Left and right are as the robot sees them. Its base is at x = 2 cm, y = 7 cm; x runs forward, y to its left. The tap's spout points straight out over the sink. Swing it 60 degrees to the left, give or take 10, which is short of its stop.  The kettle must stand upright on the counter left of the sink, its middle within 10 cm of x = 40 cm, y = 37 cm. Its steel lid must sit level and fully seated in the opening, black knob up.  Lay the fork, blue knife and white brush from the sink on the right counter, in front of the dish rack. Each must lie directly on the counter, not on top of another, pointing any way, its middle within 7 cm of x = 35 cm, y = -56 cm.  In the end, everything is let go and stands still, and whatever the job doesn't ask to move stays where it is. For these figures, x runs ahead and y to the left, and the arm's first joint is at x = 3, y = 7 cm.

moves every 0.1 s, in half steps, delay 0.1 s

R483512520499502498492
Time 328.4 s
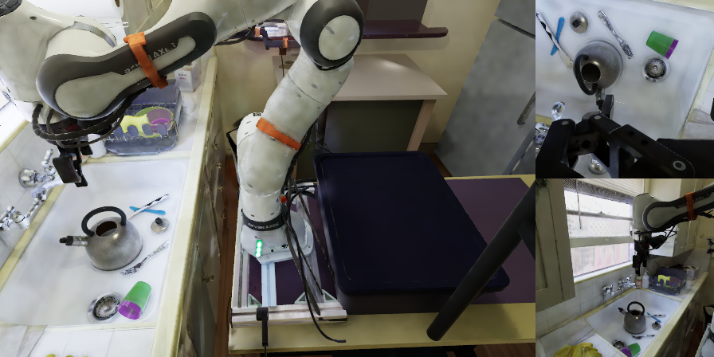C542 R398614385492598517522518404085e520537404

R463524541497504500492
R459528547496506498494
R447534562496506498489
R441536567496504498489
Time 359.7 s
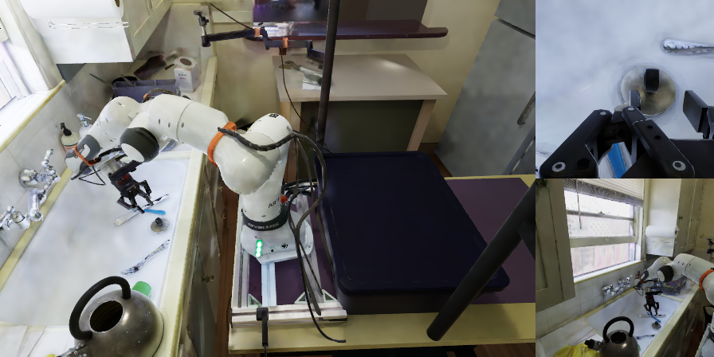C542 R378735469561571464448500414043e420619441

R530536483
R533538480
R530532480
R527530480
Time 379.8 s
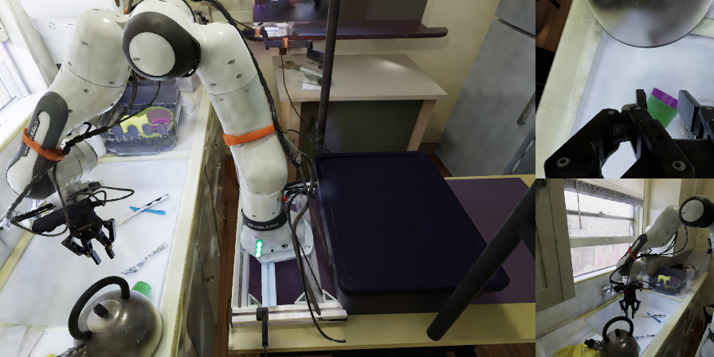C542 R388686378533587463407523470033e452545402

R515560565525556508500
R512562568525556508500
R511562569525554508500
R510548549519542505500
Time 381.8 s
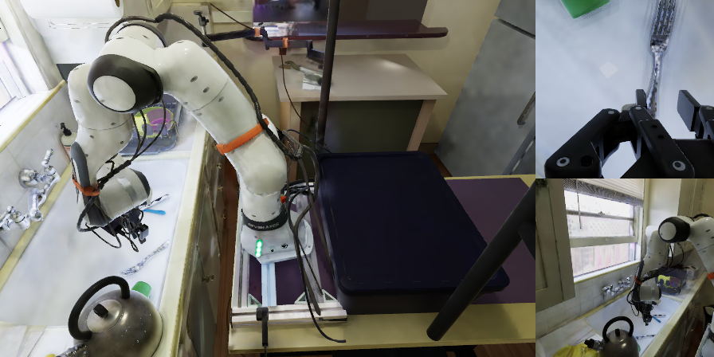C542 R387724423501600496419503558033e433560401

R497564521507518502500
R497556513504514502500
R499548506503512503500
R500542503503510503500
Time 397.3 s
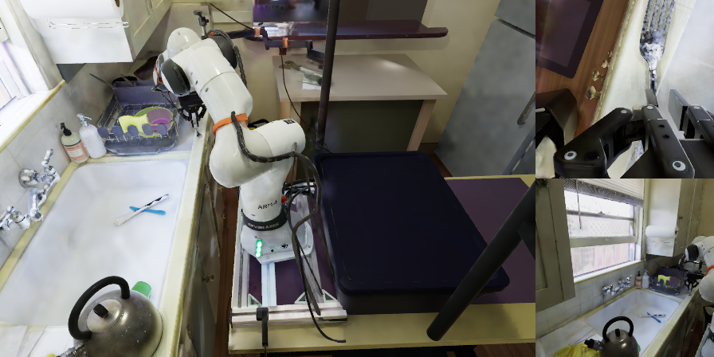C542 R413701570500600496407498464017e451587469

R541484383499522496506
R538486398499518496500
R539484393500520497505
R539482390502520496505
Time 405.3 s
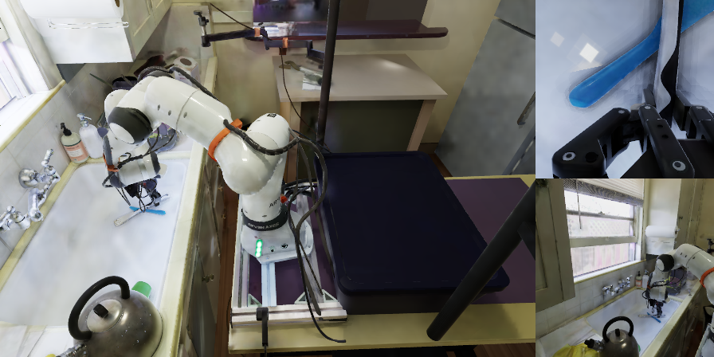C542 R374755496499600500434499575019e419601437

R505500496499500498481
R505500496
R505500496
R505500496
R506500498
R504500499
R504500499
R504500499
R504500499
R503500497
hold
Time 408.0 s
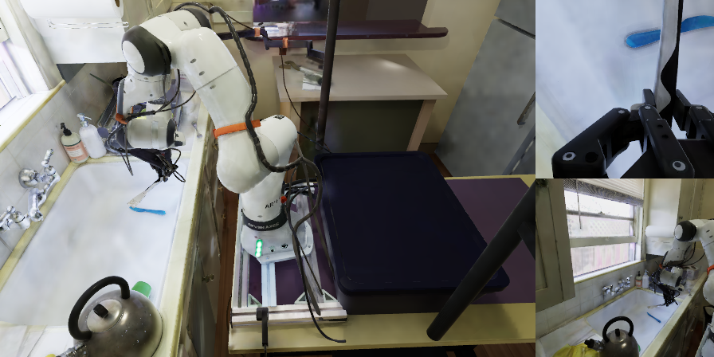C542 R393714493482598497409484539019e444560440

R552426504515448527490
R552428509515448527490
R554432525516448526490
R553432536515448524490
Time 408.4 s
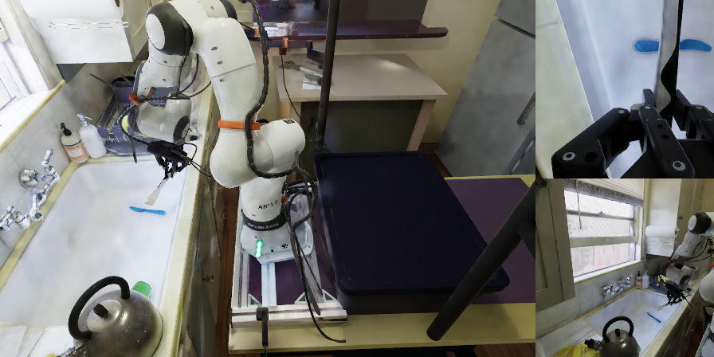C542 R401708491470595493405471514019e458553446

R544438560512454521490
R535444580512462518490
R525452586511470514490
R513462598509476511490
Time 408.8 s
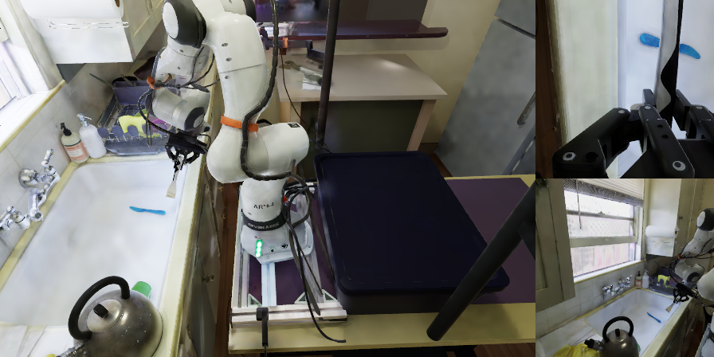C542 R408702498462592489408461493019e467550448

R508470607508482506490
R506476617508486506490
R504486598507490502490
R505492600507490502490
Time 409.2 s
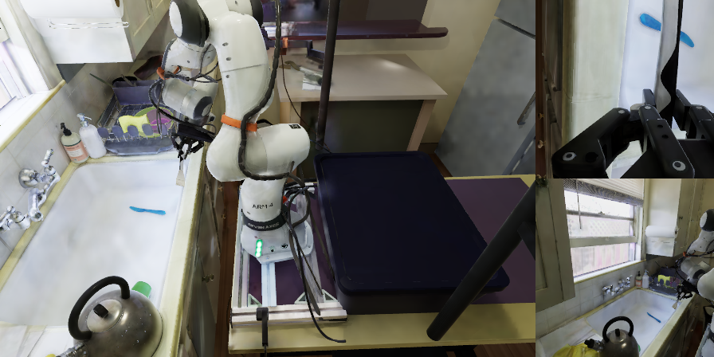C542 R410698509459590488411457485019e470551451

R507494606507490502490
R507492619505488503490
R507492603504490502490
R507492609506492501490
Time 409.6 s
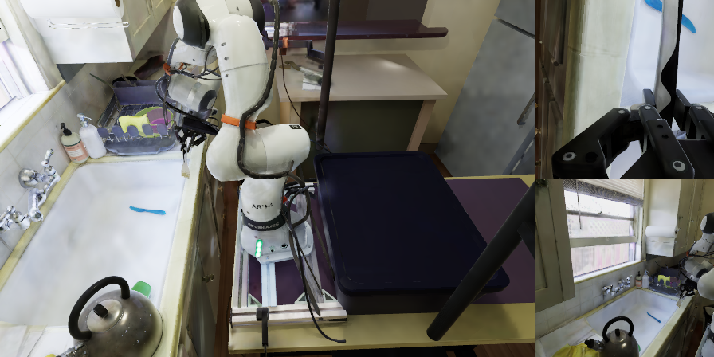C542 R411697520458590487412456481019e471554455

R507494611506492501490
R506492620507490502490
R505494600506492501490
R504496606506492501490
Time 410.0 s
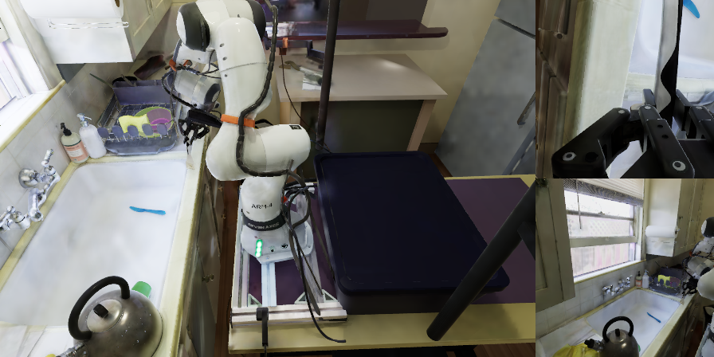C542 R412697532457589486414454478019e471558460

R502498610506494501490
R500498609506494501490
R496500618504496499490
R493504623505496496490
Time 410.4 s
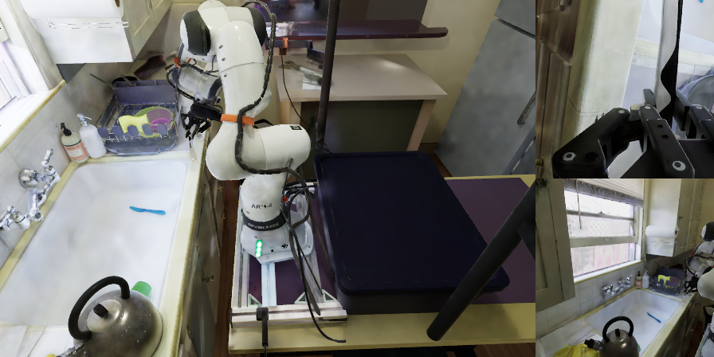C542 R412696543456588485415453475019e471564466

R494504606
R490510604
R488512598503504495490
R488510593503504495490
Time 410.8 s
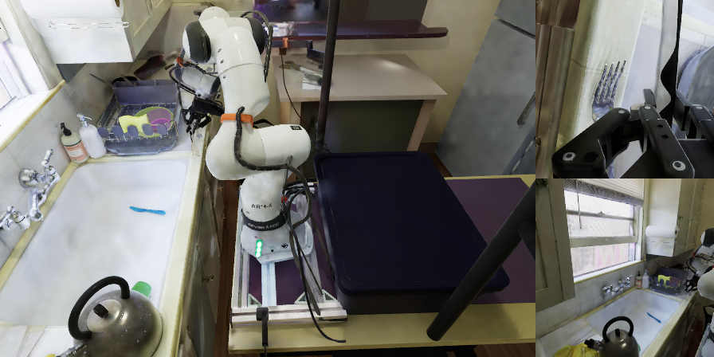C542 R410698554455588484416453472019e470572471

R488518577503504495490
R489524561503504495490
R488526549503504495490
R492520540503504495490
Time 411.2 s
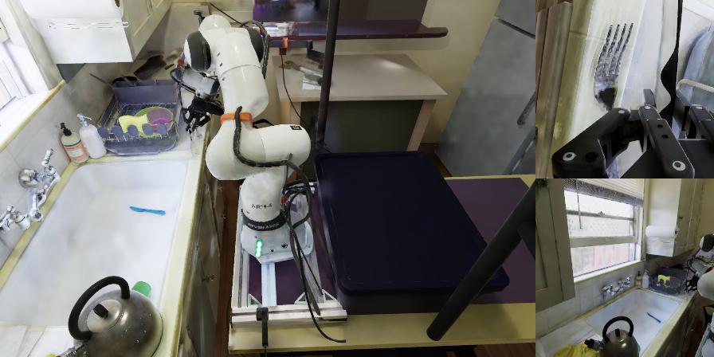C542 R408701560455588484417452473019e469579475

R494514536503504495490
R496508532503504495490
R497506531505504493490
R496506529505504493490
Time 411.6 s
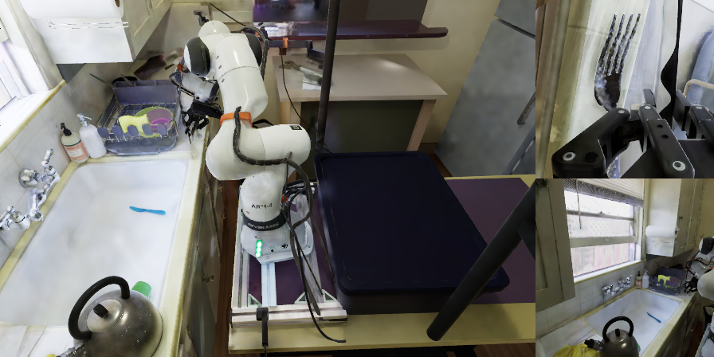C542 R406705561455588483417452472019e468582476

R496508529505504493490
R497506531505506493490
R501502533505506493490
R504496536505506493490
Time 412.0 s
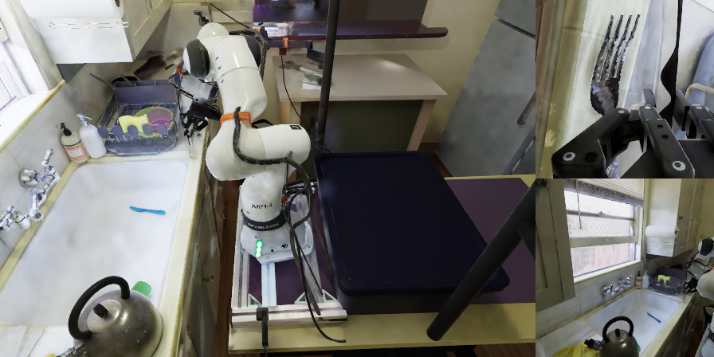C542 R405707560455588483417452472019e467584477

R504494536506506495490
R505492535506506495490
R507494533505506493490
R506494529506504495490
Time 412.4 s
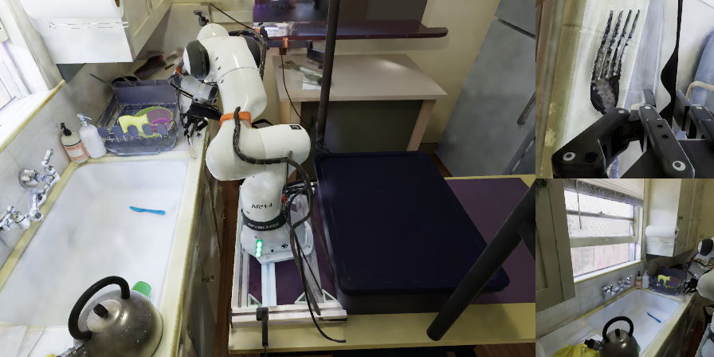C542 R405707561455588483416452473019e467585477

R504496523505504496490
R503500513
R502502506
hold
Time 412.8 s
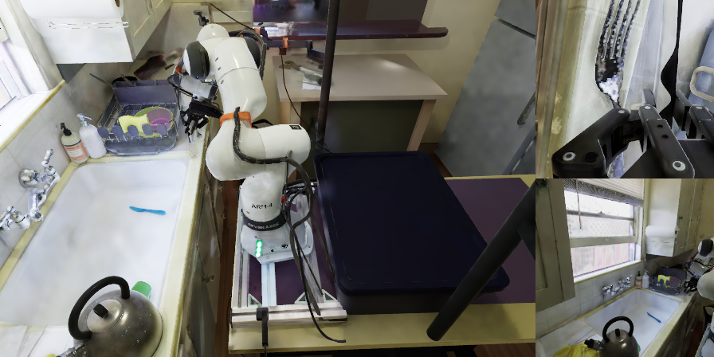C542 R405706564457589486415455473019e467585477

hold
hold
hold
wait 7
R500498497500500500514
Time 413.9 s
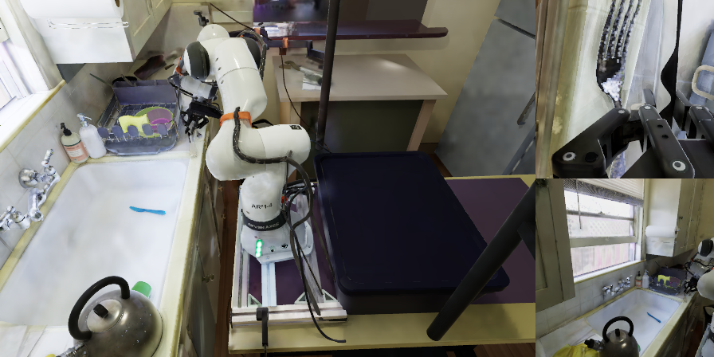C542 R405706564457589486415455474019e467586477

R500498497500498500508
R500498497500498500508
hold
R511476501
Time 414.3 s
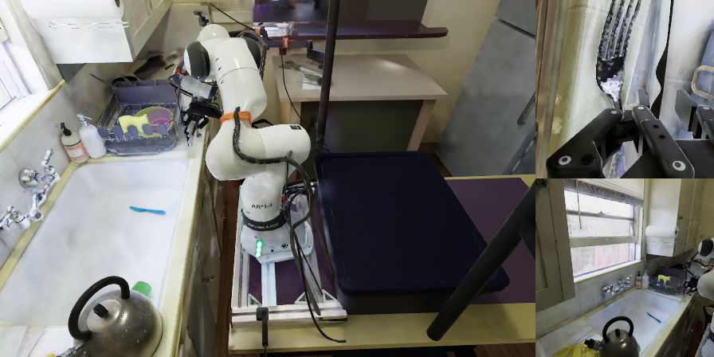C542 R405706564457589486415455473028e467585477

R522454505
R528444477
R531440443
R527454429
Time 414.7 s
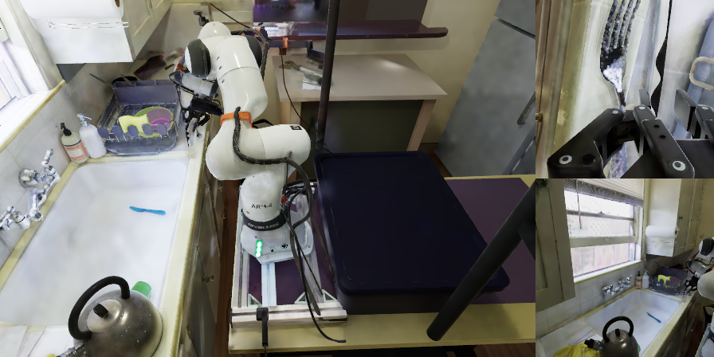C542 R407703566457589488415455473027e468583476

R520466405499494498505
R514478395500494500505
R512484383
R512486402
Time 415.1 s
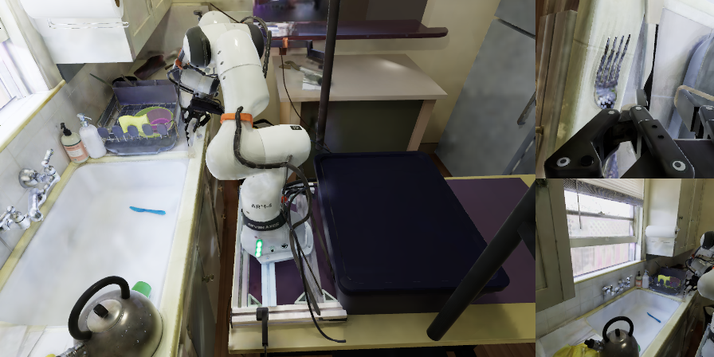C542 R409699556458590486415456471032e470574472

R512486402503496500500
R511484400504494499500
R506486391504492499500
R504486408504494499500
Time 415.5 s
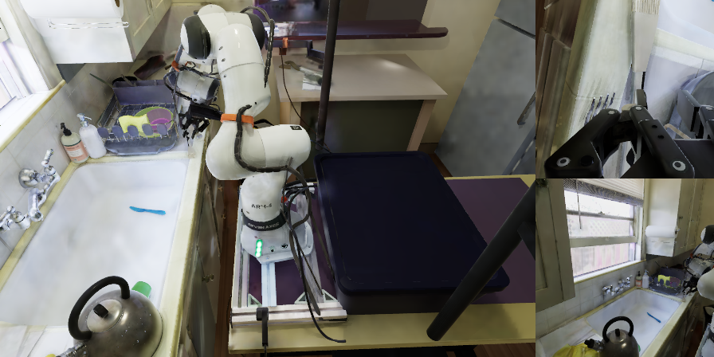C542 R410699543460590485416457468032e470566467

R502486408506492498500
R498488406506488498500
R493490397507486496500
R495490416506488498500
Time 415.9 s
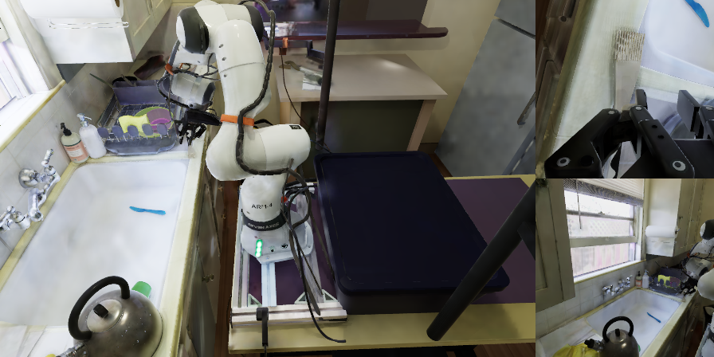C542 R408699531463591484417459462032e469560462

R491492414507484496500
R488494414510480497500
R485496406511476494500
R489496424511482494500
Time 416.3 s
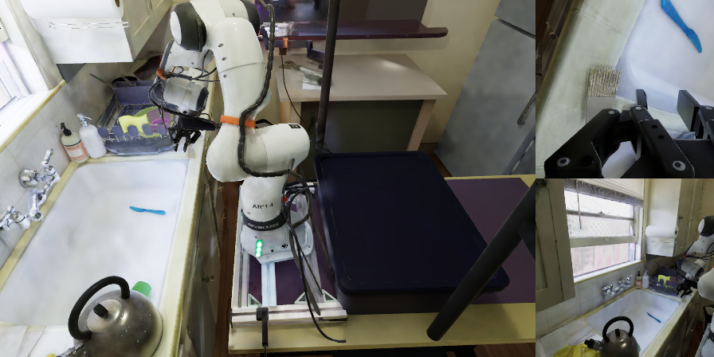C542 R405699519466593483420462453032e467557457

R487496422512478493500
R488496419514474491500
R484498412512470490500
R492496431509478492500
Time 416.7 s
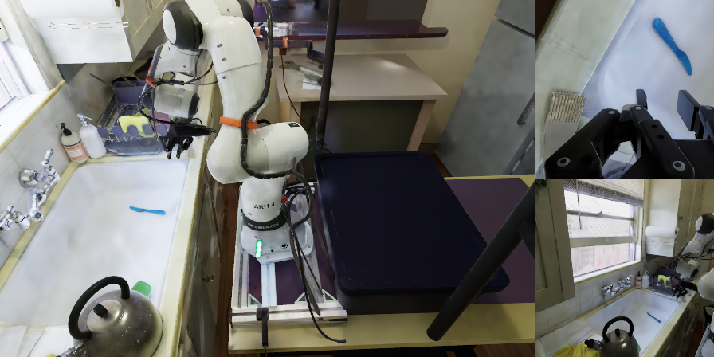C542 R401700507471594484425467442032e464554452

R489500431511476491500
R488502429512474490500
R484506425514472489500
R475518422515468487500
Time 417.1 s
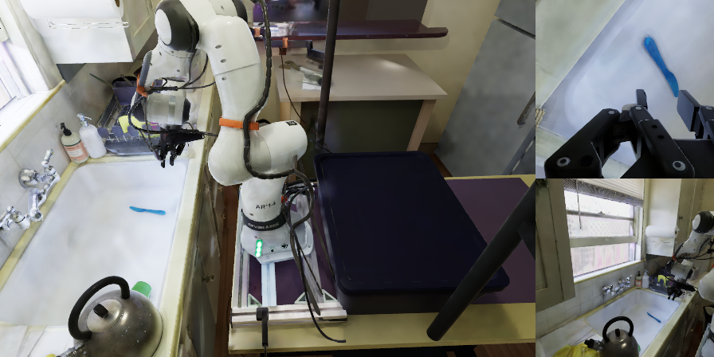C542 R396702497477596485433473430032e461553448

R468530427517464486500
R479528450513472487500
R479546468514472486500
R476562484514468486500
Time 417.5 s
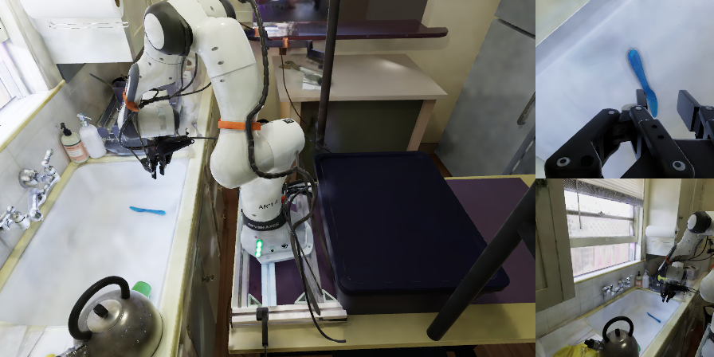C542 R390705485485598488447482417032e455553444

R480560498513476487500
R471572506514474489500
R465582514515472487500
R466578518514474489500
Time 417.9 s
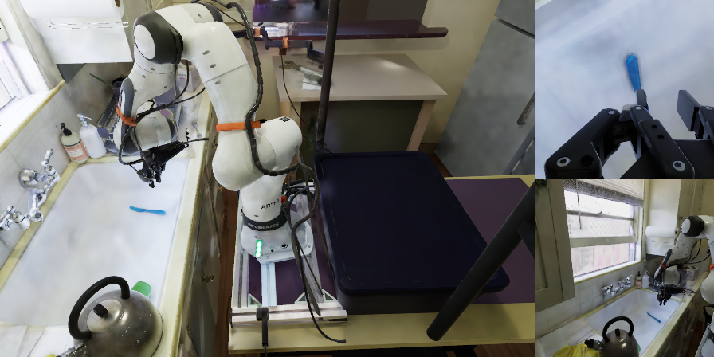C542 R387713481492599492461490409032e448558443

R466586518512478490500
R473586520511482491500
R478582523509486492500
R482574522509490492500
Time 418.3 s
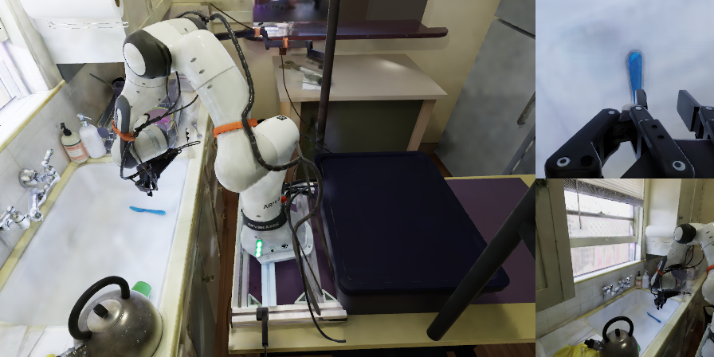C542 R383723480497600496473495404032e440566444

R485560523508492494500
R489550522507496496500
R494540521506498498500
R497534521506500498500
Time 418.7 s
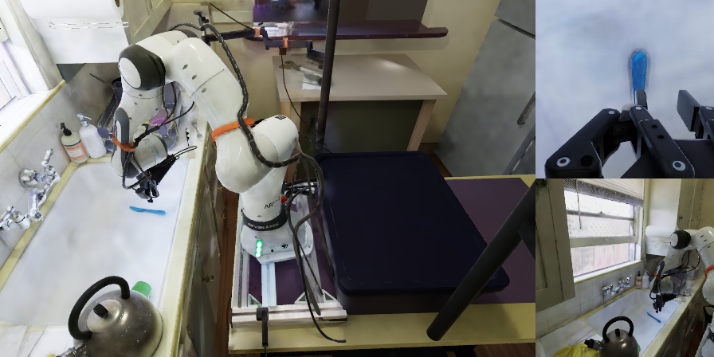C542 R381732481499600498478497402032e435573445

R499530521
R501528520
R500526518
R500526518
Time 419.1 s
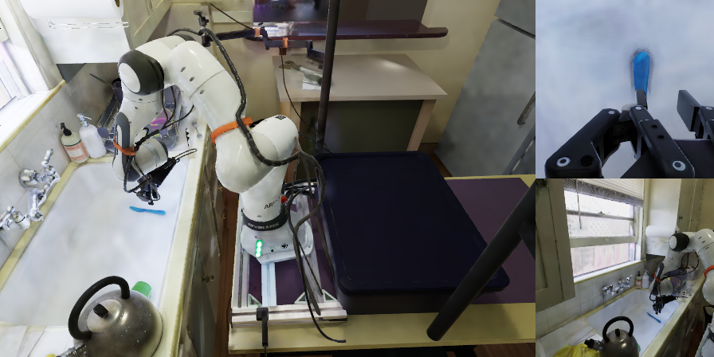C542 R380735481499600498478498402032e433577446

R500522518
R501516517
R501512517
R501508517
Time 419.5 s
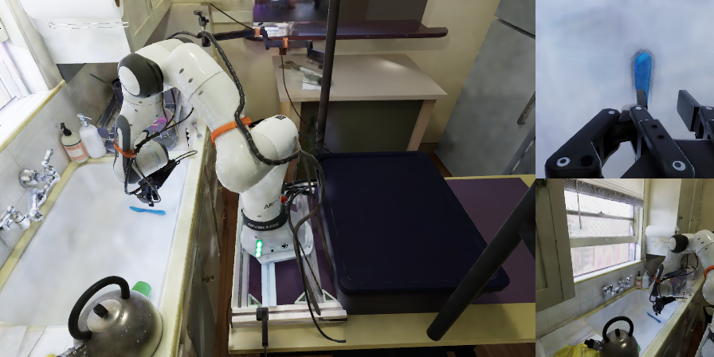C542 R380738481499600498478498402032e433578446

R501506517
R503506516
R503506513
R502504509
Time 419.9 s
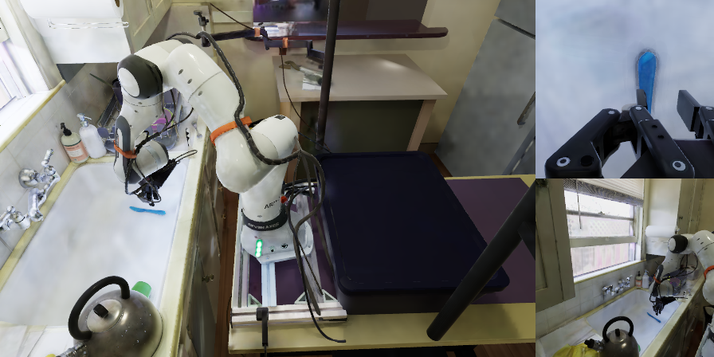C542 R380738482500600499479499402032e432579446

R501504504
hold
hold
hold
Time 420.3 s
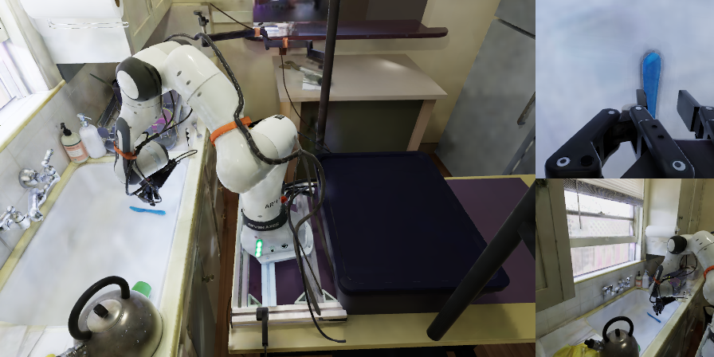C542 R380739483500600500478500402032e431580445

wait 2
R497522500500496500500
R497544500500494500500
R497544500500494500500
R496552501500492500500
R493550501498492501500
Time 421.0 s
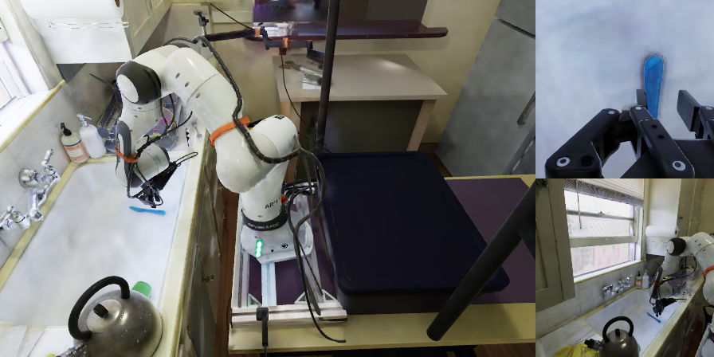C542 R381743483501600500479500402032e430583446

R491546502498490501500
R491534502498492501500
R493530501498492501500
R492524499498494501500
